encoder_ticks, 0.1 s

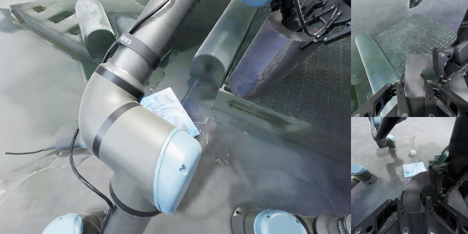R joints -101 -102 -61 -122 123 -125, 497 -379 451, -11 60 -80, 95 31 10, 47. L joints -125 -131 -27 -81 79 30, 597 -351 462, 30 -48 -82, -91 -39 -11, 48. Camera 72 2 745, 49 -3 -87, -2 -100 2
903,887,1356,657,3446,622,47,622,559,1740,1131,2947,2384,48

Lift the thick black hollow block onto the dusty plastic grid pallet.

905,892,1351,662,3449,623,8,622,566,1729,1145,2947,2384,7
